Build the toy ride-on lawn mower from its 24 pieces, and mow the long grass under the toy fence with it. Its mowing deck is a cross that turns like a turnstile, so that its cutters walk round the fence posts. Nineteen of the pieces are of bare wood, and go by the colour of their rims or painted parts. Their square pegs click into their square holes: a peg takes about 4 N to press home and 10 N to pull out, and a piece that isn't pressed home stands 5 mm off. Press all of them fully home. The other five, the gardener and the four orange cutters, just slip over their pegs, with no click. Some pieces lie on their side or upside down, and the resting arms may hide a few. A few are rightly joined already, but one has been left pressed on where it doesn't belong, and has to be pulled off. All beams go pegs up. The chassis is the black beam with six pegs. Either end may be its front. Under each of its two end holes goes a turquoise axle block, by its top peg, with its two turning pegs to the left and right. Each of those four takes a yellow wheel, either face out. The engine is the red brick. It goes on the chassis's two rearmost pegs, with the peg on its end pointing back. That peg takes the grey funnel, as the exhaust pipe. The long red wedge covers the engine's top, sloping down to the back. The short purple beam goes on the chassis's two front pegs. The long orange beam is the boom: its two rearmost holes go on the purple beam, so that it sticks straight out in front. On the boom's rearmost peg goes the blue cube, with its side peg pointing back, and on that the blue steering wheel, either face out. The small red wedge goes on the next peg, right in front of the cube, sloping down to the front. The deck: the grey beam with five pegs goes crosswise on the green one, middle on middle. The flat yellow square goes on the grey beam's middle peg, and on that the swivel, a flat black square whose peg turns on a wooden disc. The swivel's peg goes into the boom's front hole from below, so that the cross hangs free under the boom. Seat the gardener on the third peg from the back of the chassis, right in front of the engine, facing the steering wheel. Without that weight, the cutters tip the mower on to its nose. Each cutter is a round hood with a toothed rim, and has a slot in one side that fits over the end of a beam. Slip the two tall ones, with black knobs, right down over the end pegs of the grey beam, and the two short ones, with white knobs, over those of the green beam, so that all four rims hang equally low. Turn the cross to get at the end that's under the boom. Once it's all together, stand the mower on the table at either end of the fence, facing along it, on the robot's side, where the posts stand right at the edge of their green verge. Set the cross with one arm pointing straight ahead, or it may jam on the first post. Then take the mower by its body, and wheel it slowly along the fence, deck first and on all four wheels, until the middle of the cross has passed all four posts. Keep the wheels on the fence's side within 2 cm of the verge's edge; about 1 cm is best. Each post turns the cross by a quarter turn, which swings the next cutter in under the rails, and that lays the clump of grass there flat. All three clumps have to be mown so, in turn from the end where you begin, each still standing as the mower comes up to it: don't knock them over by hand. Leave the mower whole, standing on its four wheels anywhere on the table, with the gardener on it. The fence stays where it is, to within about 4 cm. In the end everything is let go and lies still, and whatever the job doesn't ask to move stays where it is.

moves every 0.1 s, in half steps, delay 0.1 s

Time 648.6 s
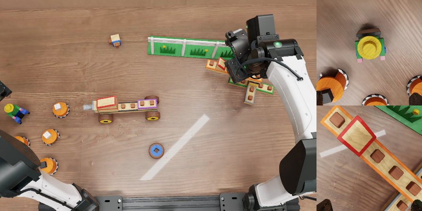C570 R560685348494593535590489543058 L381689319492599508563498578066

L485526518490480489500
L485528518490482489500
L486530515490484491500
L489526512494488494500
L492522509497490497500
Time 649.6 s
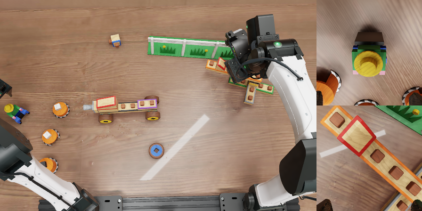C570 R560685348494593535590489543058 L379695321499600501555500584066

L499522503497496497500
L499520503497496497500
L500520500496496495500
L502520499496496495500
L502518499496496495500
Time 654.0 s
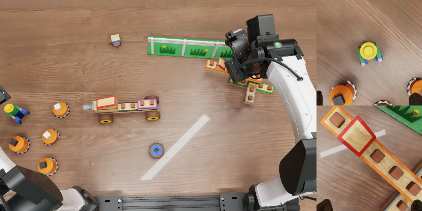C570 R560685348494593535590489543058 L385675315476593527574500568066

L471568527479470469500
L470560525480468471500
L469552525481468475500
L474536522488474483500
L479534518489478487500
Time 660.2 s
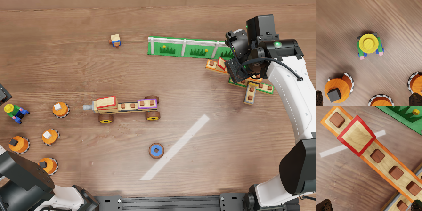C570 R560685348494593535590489543058 L384682316483597518570498572066

L473554526481468475500
L478540522488474483500
L481534519489478485500
L484530516489480487500
L483532518490482489500
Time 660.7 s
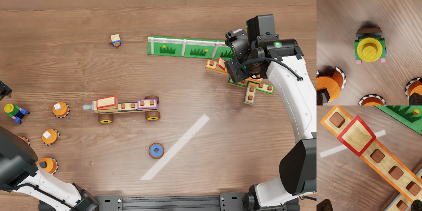C570 R560685348494593535590489543058 L380690320494600506559499581066

L487532513490484489500
L489526510493488492500
L491522510496490495500
L492522509497492497500
L494526508497492497500
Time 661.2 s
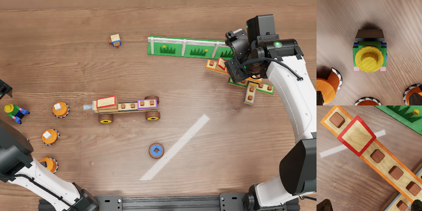C570 R560685348494593535590489543058 L380694320498600501555500583066

L496530506496494495500
L495528504496494495500
L497526503494496496500
L499524503494496496500
L498524501496496495500
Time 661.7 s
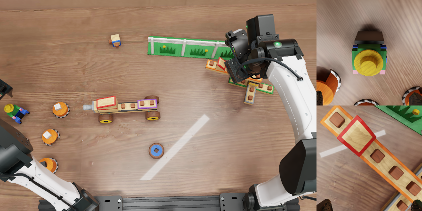C570 R560685348494593535590489543058 L379695321498600501554500584066

L498522501496494495500
L498522501496496495500
L499518503497496497500
L499510503
hold
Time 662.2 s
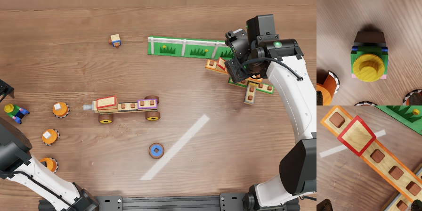C570 R560685348494593535590489543058 L379698321500600499553501585066

hold
hold
L499528498497500499500
L503554497494500496500
L509560489491500492500
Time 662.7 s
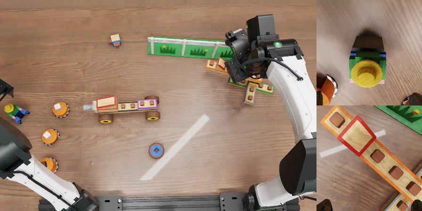C570 R560685348494593535590489543058 L378700322499600501552500585066

L512566485491500492500
L509556489496500495500
L509546490
L511544488494502496500
L509540489494502496500
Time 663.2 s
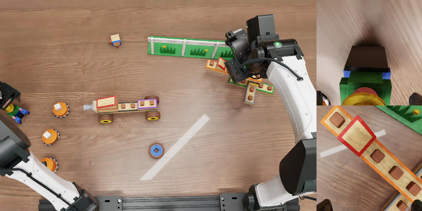C570 R560685348494593535590489543058 L379711322501600499552500585066

L509536489495502498500
L509530489
L509528489
L509520489
L509516489
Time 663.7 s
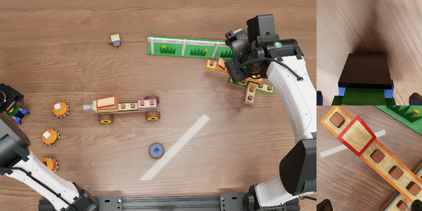C570 R560685348494593535590489543058 L379715322501600499552500585066

L507512489
L502506495499500498500
L496502501503500501500
L498502501501502502493
L501502497500502500493
L502502495
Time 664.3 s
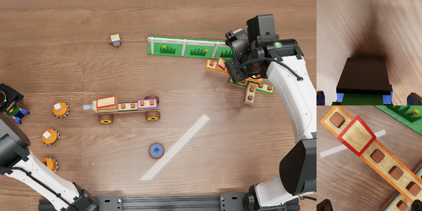C570 R560685348494593535590489543058 L379715322500600500552500585060

L502502495
L502502495
L502502495
L502502495498500501495
L502502495498500501495
L503502497
hold
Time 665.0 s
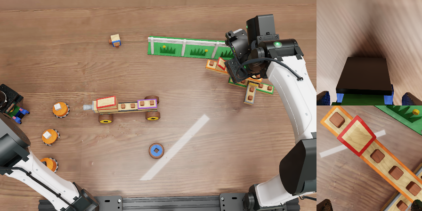C570 R560685348494593535590489543058 L379716322500600499552500585055

hold
hold
L500496500500500500494
L497496499500500500494
L498496501
hold
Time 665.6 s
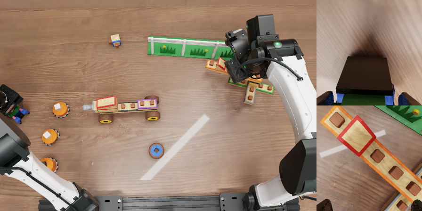C570 R560685348494593535590489543058 L379716322501600499552500585050

hold
hold
L498496501501500502460
L499496503501500502460
L499496503502500499461
L498496501502500499461
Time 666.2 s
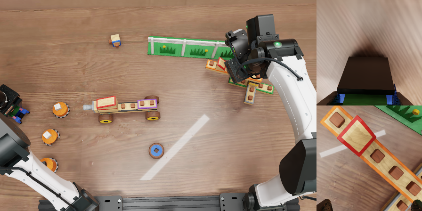C570 R560685348494593535590489543058 L379716321500600499552500585040

L499498503503500501461
L499498503
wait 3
L496478506503500503490
L491458510506500504490
L491440510506500506490
L490424514509500508490
L491408510506500506490
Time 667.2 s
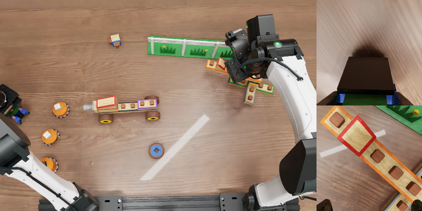C570 R560685348494593535590489543058 L379713321501600498552501585040

L496398506503500503490
L492376509506500504490
L490360514511500509490
L494350521520500516490
L503350522524500519490
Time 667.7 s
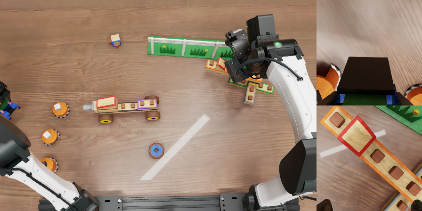C570 R560685348494593535590489543058 L379692321501600497552501585040

L531378523520494516490
L555410530517486511490
L572438532512484504490
L579460532509480501490
L579472528509476501490
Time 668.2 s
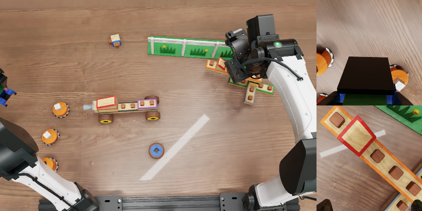C570 R560685348494593535590489543058 L389677326495600505549498587040

L587478521508474499490
L590486516503474497490
L590490516502474495490
L589492514500474494490
L590492510500472494490
